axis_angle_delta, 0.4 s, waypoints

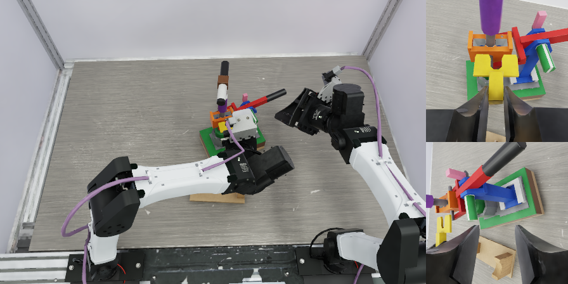R 336 -186 205, 73 48 -48, 7 -75 -65, 42. L 283 -42 201, 96 18 -22, 20 -98 4, 16. Camera -182 16 959, 51 -1 -86, -3 -100 -1

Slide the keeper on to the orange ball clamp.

right gripper: 4.1
left position: 0.4 0.7 -0.4; rotation: 0.81 -0.29 0.50 2.9; gripper: 0.0
